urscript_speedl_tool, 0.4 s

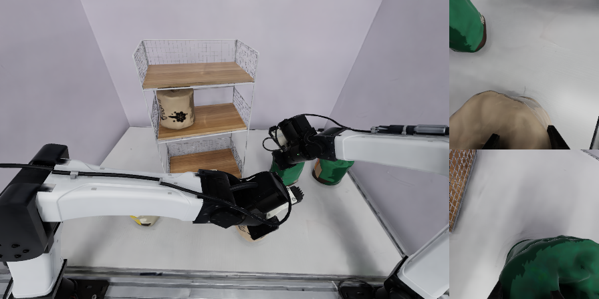R 209 451 472, -8 77 63, 91 -21 37, 33. L 123 448 250, 53 76 37, 34 21 -92, 40. Camera 590, 1 66 76, 100 -2 0

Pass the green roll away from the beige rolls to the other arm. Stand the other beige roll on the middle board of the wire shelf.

speedl(in_tool([-0.001, 0.001, -0.001, -0.01, 0.00, 0.00]), a=5) # right
rq_move(172) # right
speedl(in_tool([-0.001, 0.001, 0.000, 0.00, 0.00, 0.00]), a=5) # left
rq_move(162) # left
